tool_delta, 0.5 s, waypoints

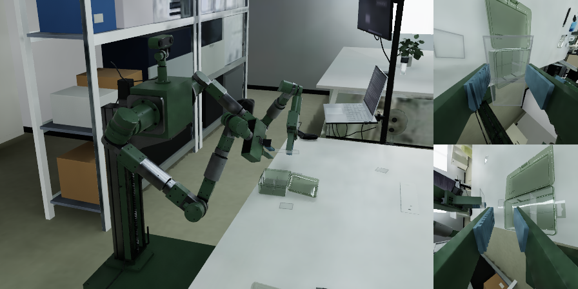R 213 649 1681, 61 63 47, -20 70 -68, 28. L 313 688 1819, -20 76 -61, -19 -64 -74, 48. Base. Camera 822, 0 34 94, 100 0 0

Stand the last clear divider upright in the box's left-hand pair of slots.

R490489511500501500499 L477560548490498503489 B500500499
